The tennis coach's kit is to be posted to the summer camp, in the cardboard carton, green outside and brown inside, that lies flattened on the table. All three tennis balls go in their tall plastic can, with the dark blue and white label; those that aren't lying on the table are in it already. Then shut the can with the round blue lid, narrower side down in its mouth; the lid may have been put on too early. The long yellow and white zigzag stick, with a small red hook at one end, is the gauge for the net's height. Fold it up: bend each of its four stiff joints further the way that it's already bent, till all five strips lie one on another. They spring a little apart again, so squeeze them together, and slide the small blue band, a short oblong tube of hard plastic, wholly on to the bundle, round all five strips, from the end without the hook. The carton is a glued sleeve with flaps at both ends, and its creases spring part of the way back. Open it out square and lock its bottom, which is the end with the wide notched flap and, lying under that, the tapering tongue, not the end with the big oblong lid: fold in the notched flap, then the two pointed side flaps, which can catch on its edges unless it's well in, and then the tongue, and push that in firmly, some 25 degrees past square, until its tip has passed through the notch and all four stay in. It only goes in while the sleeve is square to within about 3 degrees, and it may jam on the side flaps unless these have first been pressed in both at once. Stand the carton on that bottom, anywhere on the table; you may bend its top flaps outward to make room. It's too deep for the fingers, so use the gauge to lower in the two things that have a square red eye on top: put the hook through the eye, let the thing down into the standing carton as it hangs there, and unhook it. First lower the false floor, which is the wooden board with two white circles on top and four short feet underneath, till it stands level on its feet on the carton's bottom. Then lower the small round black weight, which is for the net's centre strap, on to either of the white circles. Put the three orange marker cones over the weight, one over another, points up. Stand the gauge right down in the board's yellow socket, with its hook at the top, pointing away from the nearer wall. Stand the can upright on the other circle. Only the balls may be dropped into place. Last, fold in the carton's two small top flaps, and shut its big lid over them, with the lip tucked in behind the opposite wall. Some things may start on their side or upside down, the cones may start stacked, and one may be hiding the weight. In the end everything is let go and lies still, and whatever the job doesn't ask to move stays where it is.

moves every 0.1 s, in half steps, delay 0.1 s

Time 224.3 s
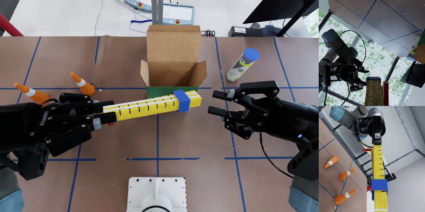C569 R531575281408519535503415553041 L481568275595521525468543584033

R626556535482534463500 L569610605565512559490
R652574546472548451500 L580626633577518573490
R672584553465558441500 L587636654586524584490
R680588554457566438500 L588636678592536596490
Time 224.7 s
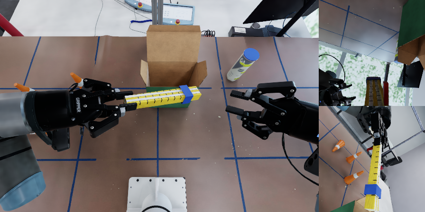C569 R544581285417533544498419558041 L488579286590535528466515593033

R684588554451570436500 L586632694595544606490
R676584550447570440500 L584620695589560612490
R670580545444570444500 L582610693583570619490
R664576541440568451500 L579586671569584617490
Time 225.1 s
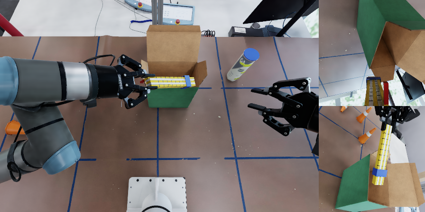C569 R565592292443562554497432574041 L499596308574559532487466593033

R658574539438568455500 L575566653557594618490
R662574539432570459500 L568536627543604612490
R666576539428572463500 L561510608531610607490
R676582543423574469500 L550478584518616601490
